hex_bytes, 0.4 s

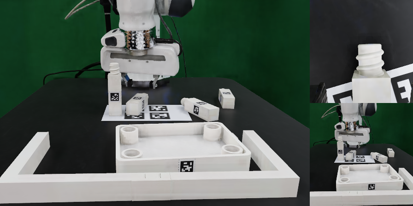R -35 172 772, 5 97 25, 97 1 -23, 51. Camera 232, 0 28 96, 100 -1 0

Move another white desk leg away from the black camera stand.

7F98087F4800800800588
